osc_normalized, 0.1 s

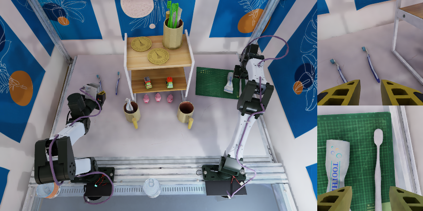R 527 -493 81, 33 -19 -92, -25 -96 11, 39. L 375 289 167, 91 -29 -30, -32 -94 -8, 20. Camera -164 -7 960, 50 0 -87, -2 -100 -1

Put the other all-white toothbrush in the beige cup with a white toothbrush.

[-0.004, -0.005, -0.013, 0.000, 0.034, -0.004, 0.16, 0.000, 0.000, 0.000, 0.000, 0.000, 0.000, 0.54]
